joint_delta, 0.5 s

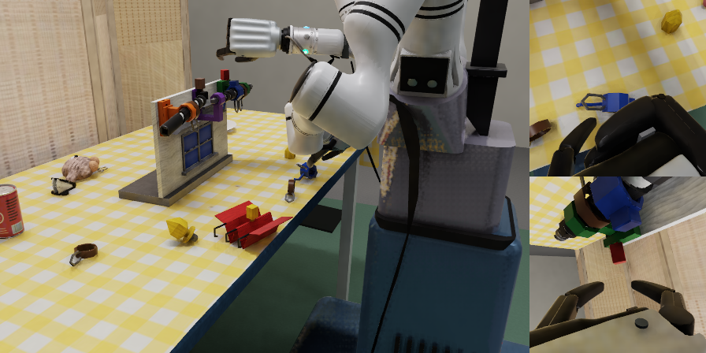R joints 85 -88 -16 -117 -31 110 -93, 462 -123 265, 74 -43 -51, 59 78 20, 30, tips -7 74 133, -6 126 140, -14 89 85, -32 88 81, -51 93 79. L joints -23 -118 -37 -88 54 -24 160, 226 -89 52, 46 -21 -86, -36 -93 4, 45, tips 13 63 135, 15 129 142, 20 86 84, 37 87 77, 55 94 72. Camera -49 878 391, 36 -86 -35, -92 -39 0

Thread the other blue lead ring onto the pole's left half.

R500500500500500500500502t500501500i500499500m500500500l500500500 L497434451626483425566505t500501500i500499500l500500500
